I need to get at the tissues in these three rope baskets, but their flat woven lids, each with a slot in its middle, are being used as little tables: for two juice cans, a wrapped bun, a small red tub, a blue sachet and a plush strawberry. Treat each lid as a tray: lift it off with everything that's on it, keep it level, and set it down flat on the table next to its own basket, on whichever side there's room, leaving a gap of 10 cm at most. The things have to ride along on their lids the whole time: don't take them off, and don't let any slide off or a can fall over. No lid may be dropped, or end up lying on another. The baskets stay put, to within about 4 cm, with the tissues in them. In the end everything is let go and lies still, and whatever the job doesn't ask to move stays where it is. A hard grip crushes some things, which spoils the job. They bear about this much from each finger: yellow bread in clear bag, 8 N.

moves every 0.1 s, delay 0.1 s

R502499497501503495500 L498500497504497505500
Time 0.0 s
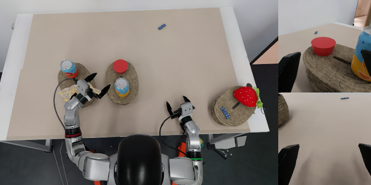C568 R545726330467520592594501533084e558718241 L462698343567499574574494433083e437710264

R505498494503507490500 L496500494507495510500
R510496489505512480487 L494498487514490519491
R514494485506516474487 L491496483519487525491
R521490481506519467481 L487495477523484532486
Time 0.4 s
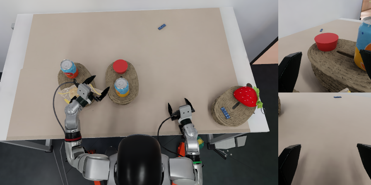C568 R548726327479522595596487524076e557717238 L460700340561502579579510439078e436711260

R525488478505521463487 L486494474524483536491
R531488475502521460480 L484495471523482539486
R534488472501521458485 L483496470522482541490
R538487470498521458478 L481501469519482542483
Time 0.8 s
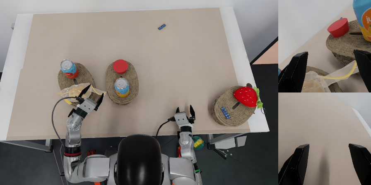C568 R559724317517520596580441499049e557714229 L453702329539504592572561466058e437712243

R539487469496520458485 L480504469517482543487
R541485468493520458482 L478511470514481543478
R542485466491519458489 L477517470511479544484
R541485467490518461493 L476526474507479540484
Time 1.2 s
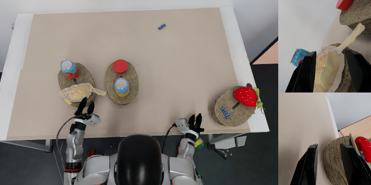C568 R573720306546513588541409492026e559710224 L444706319514502599538592493033e441711229

R539485468489516464500 L478533477504479537491
R531487475491513471500 L481533483500483527495
R525491479492510477500 L483531485497485519500
R515495488496506487500 L490519490497491510500
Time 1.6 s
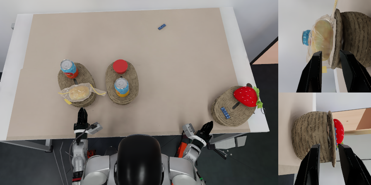C568 R583716298561503579507400499025e561706221 L437715313492499600504600501024e449711222

R508497493498503493500 L496511494498495505500
R503497497500501497500 L499505497
R503497497 L500504497
R503497498 L500503497
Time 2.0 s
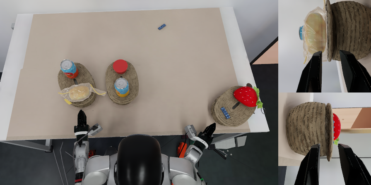C568 R585716297563503578503400501025e562705221 L436717312488499599500600501024e451712221

R502497498 L500503497
R502498498 L500502498
R501499498
hold
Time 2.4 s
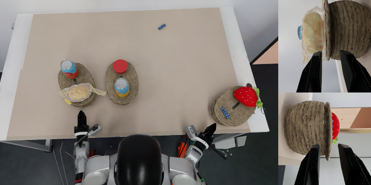C568 R585716296563502578501400501025e562705221 L436718311488500599500600500024e451711221

hold
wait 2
R505498505497501503500
R510496510495501505500
R514494515496501507500
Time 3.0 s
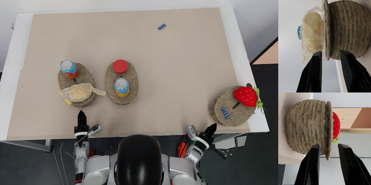C568 R587715298563505577502400504025e563705222 L436718311488500599500600500024e451711221

R516497517496501507500
R514499515498502505500
R512499512
R511501507
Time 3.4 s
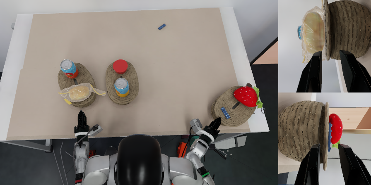C568 R591714303564510577508401506025e568705227 L436718311488500599500600500024e451711221

R510499507
R506499505
R503499503
R502500501
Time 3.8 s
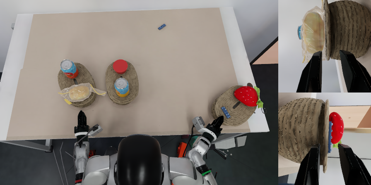C568 R593714304564511576508401507025e568705228 L436718311488500599500600500024e451711221

hold
hold
R501500501500500500475
R501500501500500500475
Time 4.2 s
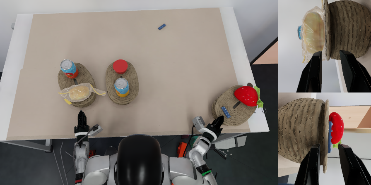C568 R594714304564511576509401507013e568705228 L436718311488500599500600500024e451711221

R500499501500500500488
R500500501500500501495
R500500501500500500495
R500500500500499500495
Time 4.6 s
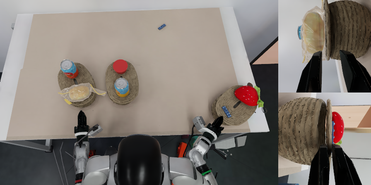C568 R594714304564511576508401507006e568705228 L436718311488500599500600500024e451711221

R499497500501499498495
R499494500503499496495
R499488500504500494495
R499484500505500493495
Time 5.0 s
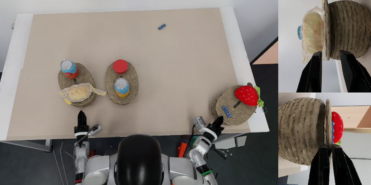C568 R594713304564509576507400506006e568705228 L436718311488500599500600500024e451711221

R500481500506500493495
R499479501506500493495
R499484501504500495495
R500488500503500496495e498502499
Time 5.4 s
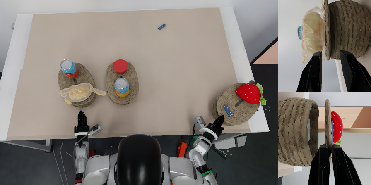C568 R594709304564502576501400502006e568705228 L436718311488500599500600500024e451711221

R499494500502499498495e496503498
R499493500502499498495
R500494500502500497495
R501495500
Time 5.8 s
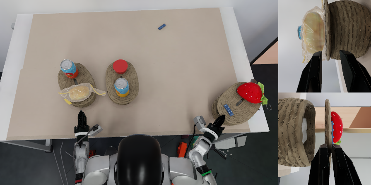C568 R594708304564502577501400502006e568705228 L436718311488500599500600500024e451711221

R500496500
R500498500
hold
hold
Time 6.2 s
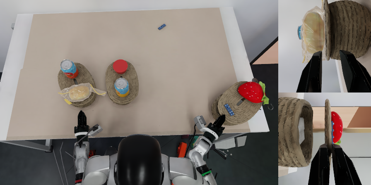C568 R594707304564500577499400500006e568705228 L436718311488500599500600500024e451711221

hold
R494500504500498501495
R489500508500496501495
R477501517499491502495
R468500523498487502495
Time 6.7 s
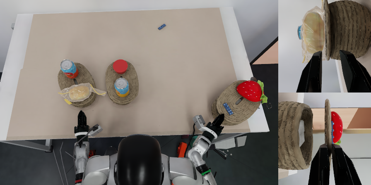C568 R591707307561500579500400500006e568706230 L436718311488500599500600500024e451711221

R459501529498484501495
R455502531498483501495
R453503531498482500495
R453504531498482500495
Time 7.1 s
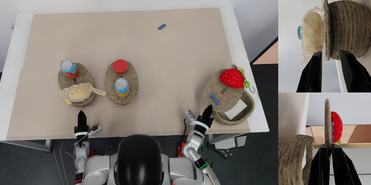C568 R576706318545500589501400500006e570708238 L436718311488500599500600500024e451711221

R456513529497483500495
R459521527496484501495
R473535517495490502495
R484541509495494503495
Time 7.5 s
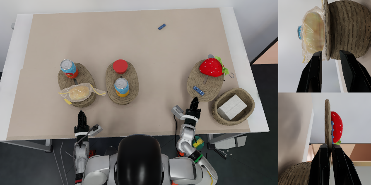C568 R563711327528502596501400502006e568711244 L436718311488500599500600500024e451711221

R494545503492498504495
R497543502491498505495
R497533501489499507495
R497524501488499508495
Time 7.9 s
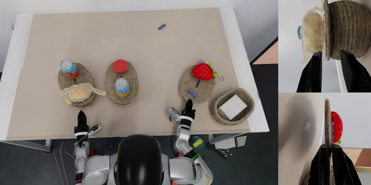C568 R562725327527512596505401511006e566713244 L436718311488500599500600500024e451711221

R498514501489499507514
R498508502491499506505
R498510501490499507508
R498513500489500508500
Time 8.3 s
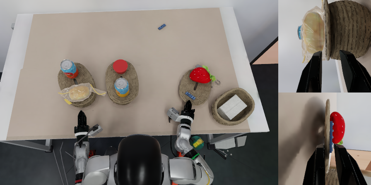C568 R562729327525524594511403522013e566712245 L436718311488500599500600500024e451711221

R497515500487500509508
R497516500487500509507
R495513496487500509506
R493511491487500509500
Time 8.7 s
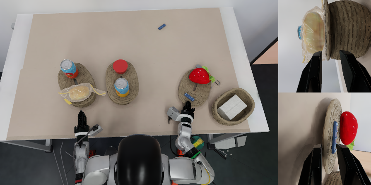C568 R562734327523538589519408534021e567712246 L436718311488500599500600500024e451711221

R488503484492499506500
R484497478496499504500
R483493477500499500500
R485490481503499499500
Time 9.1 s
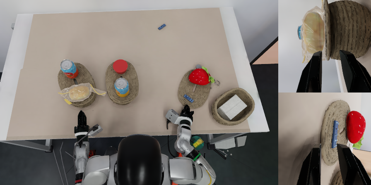C568 R559734321522546586523412541022e568711244 L436718311488500599500600500024e451711221

R490494488
R493498494
R495501498
R496503498
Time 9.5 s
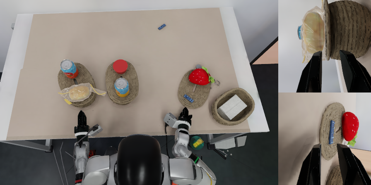C568 R557731318522543588522410538022e567711242 L436718311488500599500600500024e451711221

R496503499
R496503499
R496503499
R497502499
hold
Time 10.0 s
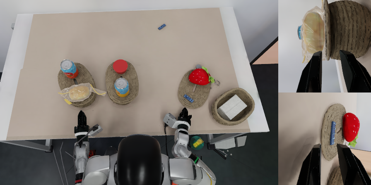C568 R556732318521543587522411539022e567711242 L436718311488500599500600500024e451711221

hold
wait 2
L500500506
L499499512
L498500520
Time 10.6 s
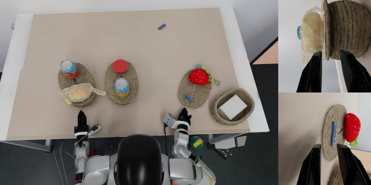C568 R556732318521544587522411539022e567711242 L436718313488500599500600500024e450712222

L497501525
L497502522
L497503518
L498503512
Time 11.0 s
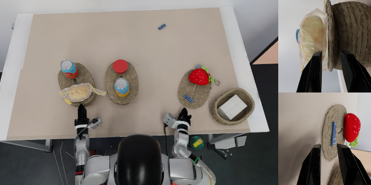C568 R556732318521544587522411539022e567711242 L435717320488500599500600500024e449715228

L498501511
L499501507
L499500504
L500500502
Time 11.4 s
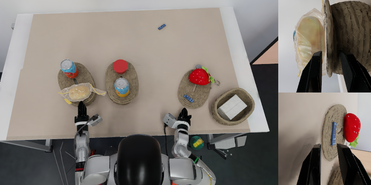C568 R556732318521544587522411539022e567711242 L435718322488501599500600499024e448716231

hold
hold
L500500502499500500476
L499500501499500500476
L500499501500500500488
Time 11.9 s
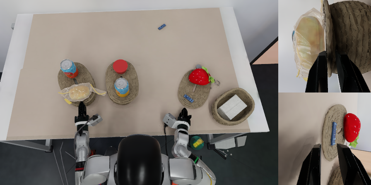C568 R556732318521544587522411539022e567711242 L434718323488502599500600498007e448716231

L500500500500500500494
L500500500500500500494
L500500500500500500494
L500496500502500501495
L500492500504500501495
L500485500505500502495
L500479500506500502495
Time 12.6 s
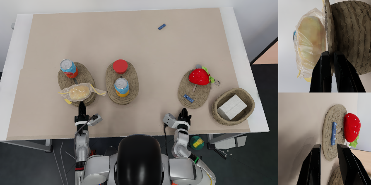C568 R556732318521544587523411539022e567711242 L435717323488501599500600499006e447716231

L500476500506500502495
L500475500507500502495
L499477500507500502495
L499480500507500502495
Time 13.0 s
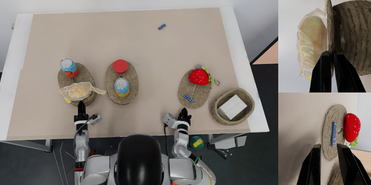C568 R556732318521544587523411539022e567711242 L434714323487500599498600500006e447716231

L500484500506500501495
L500486500506500501495
L500486500507500501495
L501486500507500501495
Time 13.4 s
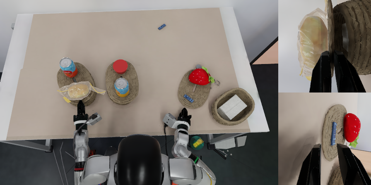C568 R556732318521544587523411539022e567711242 L434713323487499599498600500006e447716231

L501488500505500501495
L500492500503500501495
L500496501
hold
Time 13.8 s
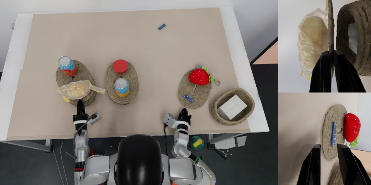C568 R556732318521544587523411539022e567711242 L434710323487495599497600505006e447716232

hold
hold
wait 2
L494501497
L488501493
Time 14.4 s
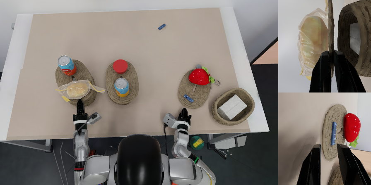C568 R556732318521544587522411539022e567711242 L434710323487494599497600505006e447716231

L475500486
L465500481499500499494
L456500477
L451498475
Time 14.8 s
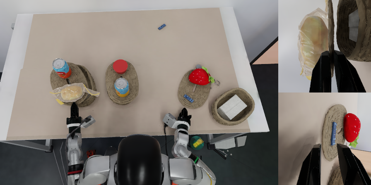C568 R556732318521544587522411539022e567711242 L425711317489496599496600503006e442710227

L448497473
L446496472502498498494
L445496471502498498494
L444496470502498498494
